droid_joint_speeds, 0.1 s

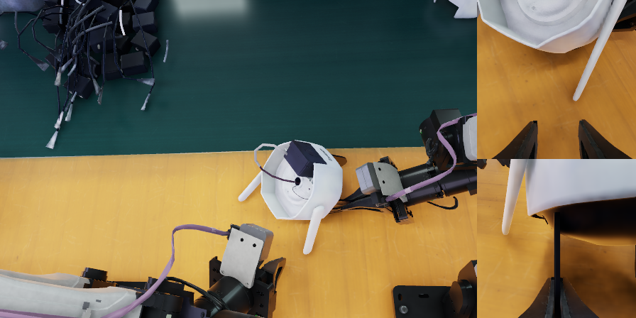R joints 2 103 30 -33 -63 -108, 164 -125 41, -15 89 -44, 99 17 1, 3. L joints -99 75 23 -5 -40 -69, 66 7 72, 57 -51 -64, -41 -86 32, 29. Camera -12 -15 690, 37 11 -92, 2 -99 -11

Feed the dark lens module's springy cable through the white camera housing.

[0.00, 0.00, 0.00, 0.00, 0.00, 0.00, 1.00, 0.03, 0.42, -0.18, 0.86, 0.03, 0.58, 0.67]
